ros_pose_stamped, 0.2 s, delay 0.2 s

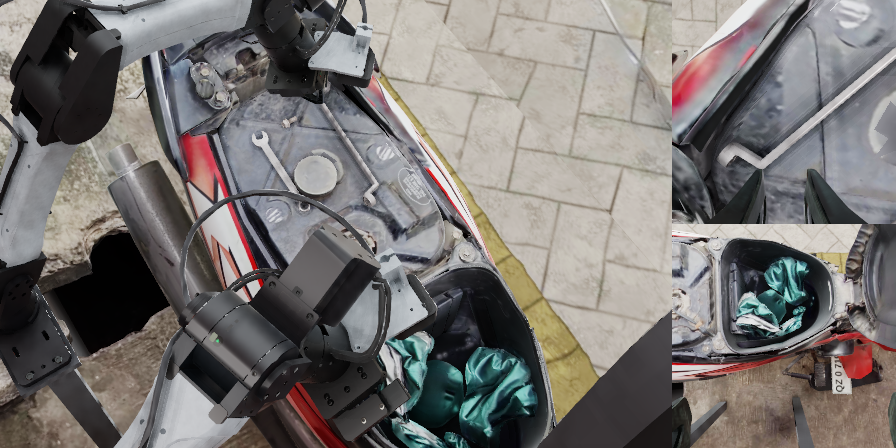R 275 -161 522, 49 -2 -87, -3 -100 1, 98. L 478 246 283, 28 -15 -95, -67 -74 -8, 21. Camera 81 -414 1444, 24 37 -90, 84 -54 0
right_pose: {position: {x: 0.2751, y: -0.1610, z: 0.5217}, orientation: {x: 0.967, y: -0.012, z: 0.256, w: 0.006}}
right_gripper: {position: 0.0981}
left_pose: {position: {x: 0.4781, y: 0.2460, z: 0.2829}, orientation: {x: 0.919, y: -0.361, z: 0.159, w: 0.018}}
left_gripper: {position: 0.0214}

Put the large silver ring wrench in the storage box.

right_pose: {position: {x: 0.2750, y: -0.1610, z: 0.5218}, orientation: {x: 0.967, y: -0.012, z: 0.256, w: 0.006}}
right_gripper: {position: 0.0982}
left_pose: {position: {x: 0.4922, y: 0.2236, z: 0.2742}, orientation: {x: 0.674, y: -0.710, z: 0.169, w: 0.115}}
left_gripper: {position: 0.0265}
